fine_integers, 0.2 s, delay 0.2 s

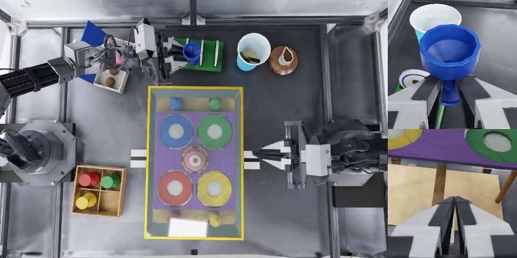R -3 -153 226, 0 91 -42, 99 5 11, 0. L 252 7 177, 11 -94 -33, -99 -12 1, 11. Camera -2 -7 865, 9 1 -100, 0 -100 -1
-262,-15317,22611,-14457,-16306,-10414,0,25178,711,17666,15570,-13673,11009,1058

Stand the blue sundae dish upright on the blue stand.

-2054,-15626,19165,-14529,-15661,-9187,0,18731,8130,12648,15086,-14105,10387,0
